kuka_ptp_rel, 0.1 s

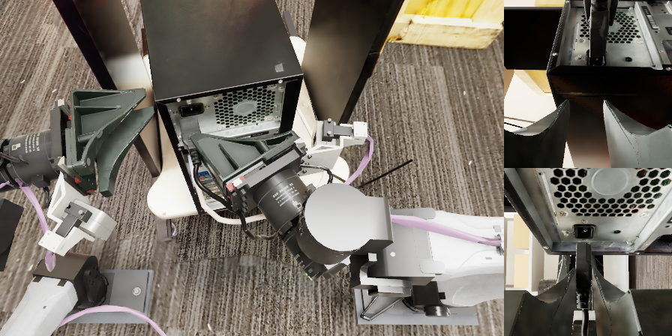R joints 87 68 52 16 53 89, 133 62 528, 83 56 0, 1 -1 -100, 15. L joints -8 30 41 -8 67 87, 174 143 538, 27 -96 2, -1 -2 -100, 34. Camera -75 9 895, 43 0 -90, 0 -100 1

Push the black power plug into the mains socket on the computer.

R: PTP_REL {A1 -0.04, A2 -0.04, A3 -0.01, A4 -0.05, A5 -0.05, A6 0.00}
R: GRIP(0.0)
L: PTP_REL {A1 0.03, A2 -0.08, A3 0.10, A4 -0.14, A5 -0.08, A6 0.08}
L: GRIP(34.3)
